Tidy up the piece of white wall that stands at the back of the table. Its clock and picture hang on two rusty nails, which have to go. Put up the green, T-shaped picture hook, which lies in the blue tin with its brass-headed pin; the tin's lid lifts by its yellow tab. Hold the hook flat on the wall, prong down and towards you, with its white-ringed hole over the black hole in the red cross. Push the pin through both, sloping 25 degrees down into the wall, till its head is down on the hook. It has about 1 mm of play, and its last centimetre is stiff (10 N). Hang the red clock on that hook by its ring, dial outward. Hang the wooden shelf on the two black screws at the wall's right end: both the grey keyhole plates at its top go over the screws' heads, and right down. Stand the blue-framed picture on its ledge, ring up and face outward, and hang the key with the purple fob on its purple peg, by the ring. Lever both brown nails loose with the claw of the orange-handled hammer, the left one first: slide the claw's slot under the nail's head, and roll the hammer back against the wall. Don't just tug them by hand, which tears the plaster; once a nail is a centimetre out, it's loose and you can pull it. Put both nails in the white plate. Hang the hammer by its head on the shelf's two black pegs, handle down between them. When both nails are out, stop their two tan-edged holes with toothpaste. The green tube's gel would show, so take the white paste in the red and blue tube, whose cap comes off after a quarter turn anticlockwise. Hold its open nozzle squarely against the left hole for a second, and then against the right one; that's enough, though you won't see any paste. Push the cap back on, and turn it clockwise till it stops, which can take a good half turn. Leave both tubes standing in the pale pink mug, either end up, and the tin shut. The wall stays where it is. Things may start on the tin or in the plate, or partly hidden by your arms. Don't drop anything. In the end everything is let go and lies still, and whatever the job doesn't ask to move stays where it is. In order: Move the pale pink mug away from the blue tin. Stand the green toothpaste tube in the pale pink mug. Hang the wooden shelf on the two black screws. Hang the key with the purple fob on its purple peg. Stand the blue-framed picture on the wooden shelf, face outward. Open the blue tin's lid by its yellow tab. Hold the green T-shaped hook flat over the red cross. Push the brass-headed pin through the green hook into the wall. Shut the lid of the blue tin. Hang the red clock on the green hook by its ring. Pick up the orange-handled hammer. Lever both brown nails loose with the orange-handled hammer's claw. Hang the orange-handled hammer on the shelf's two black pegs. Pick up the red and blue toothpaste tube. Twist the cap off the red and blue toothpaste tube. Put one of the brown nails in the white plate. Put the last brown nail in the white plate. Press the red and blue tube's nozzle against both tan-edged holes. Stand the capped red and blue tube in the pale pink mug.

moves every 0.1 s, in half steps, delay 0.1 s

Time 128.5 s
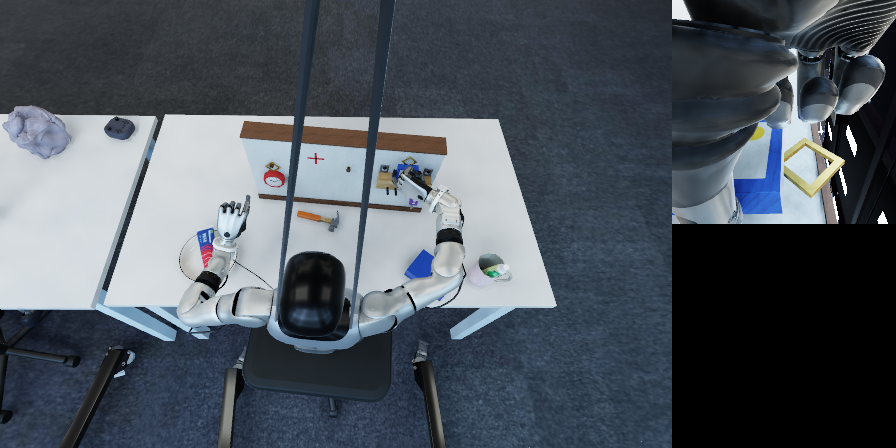C561 R556698401506551586400501507056e566686322 L440710382541517590522403508035e417714306

R509506517
R506508520
R509510509
R506514506
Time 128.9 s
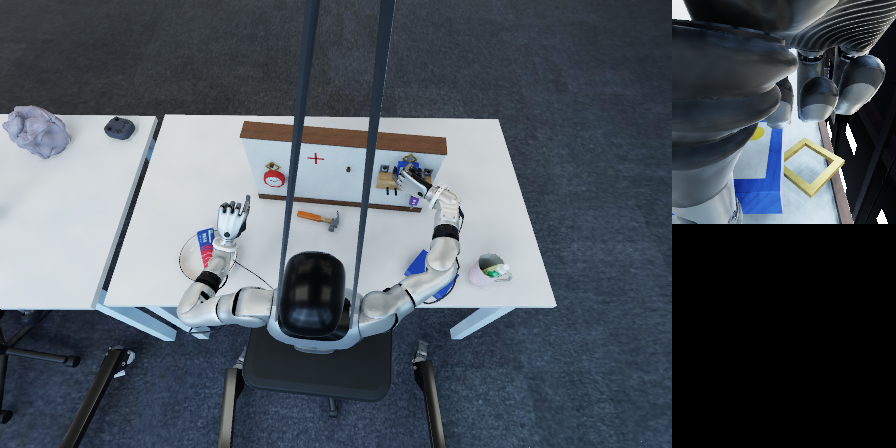C561 R557699404506551586400501507056e564688326 L440710382541517590522403508035e417714306

R504512502
R502512502
R502514500
R500514500
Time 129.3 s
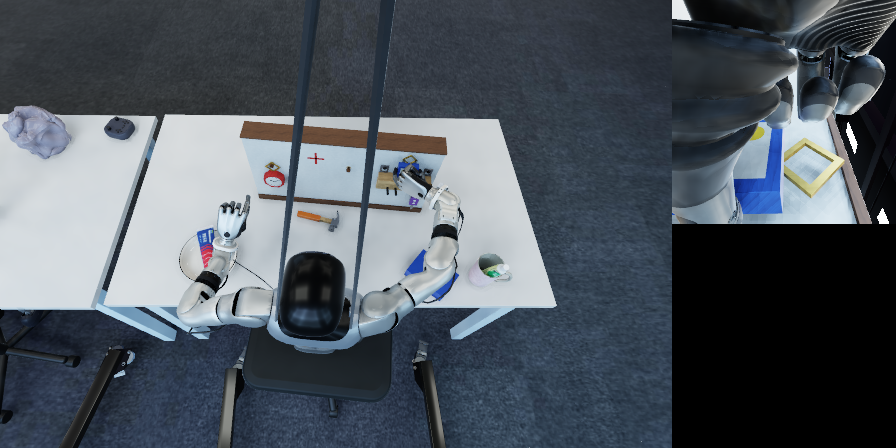C561 R557701404507551586400501507056e564689327 L440710382541517590522403508035e417714306

R500508500
hold
hold
hold
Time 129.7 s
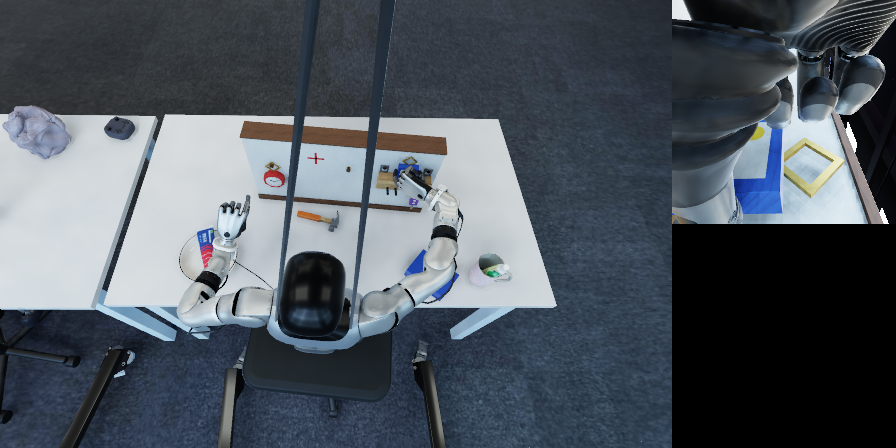C561 R557702404507550586400501507056e564690327 L440710382541517590522403508035e417714306

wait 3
R500502500500500502521
R500502500500500502521
R500502500500500500518
R500498500500500500505
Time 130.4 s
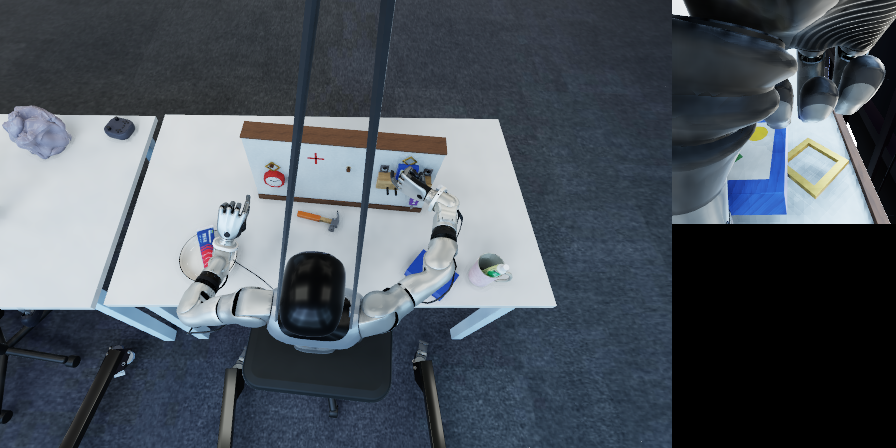C561 R557703404507551586400500507071e564690326 L440710382541517590522403508035e417714306

hold
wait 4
R498492480
R497486464
R493486454
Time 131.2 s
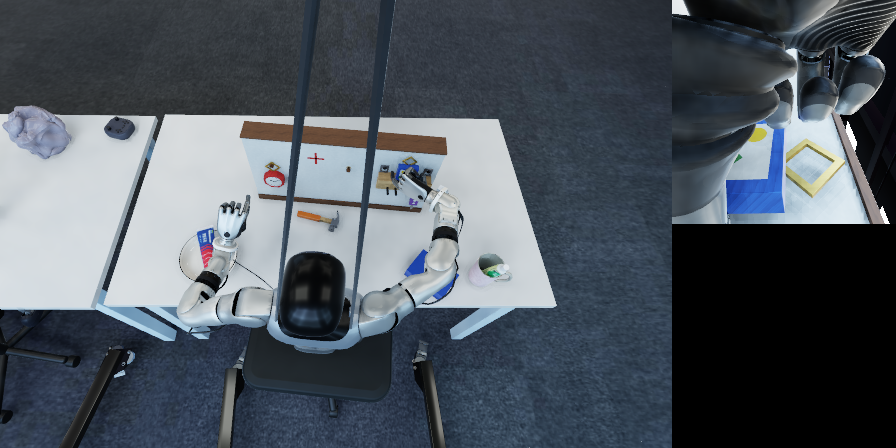C561 R559701401508551586400501509071e565689324 L440710382541517590522403508035e417714306

R484496471
R486498477
R490496479
R494494476
